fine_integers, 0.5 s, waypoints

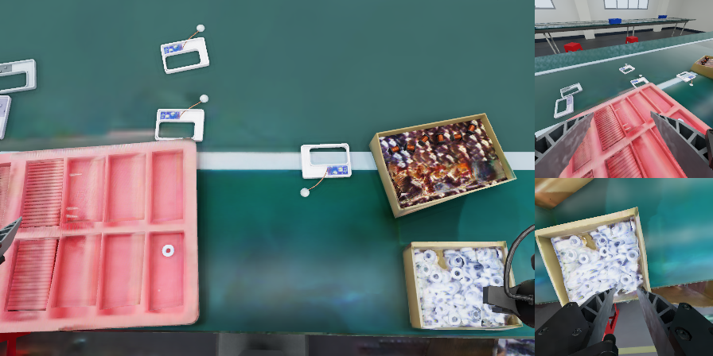R 145 -393 91, 0 0 -100, -17 -99 0, 30. L 262 386 196, 75 -35 -56, -41 -91 1, 83. Camera 119 -15 831, 30 0 -95, 1 -100 0
14462,-39274,9087,-31270,2689,-51,3007,26233,38576,19590,25508,-5494,13498,8260

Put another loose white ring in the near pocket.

14538,-39358,5382,-31312,2672,-29,3080,26233,38576,19590,25508,-5494,13498,8260
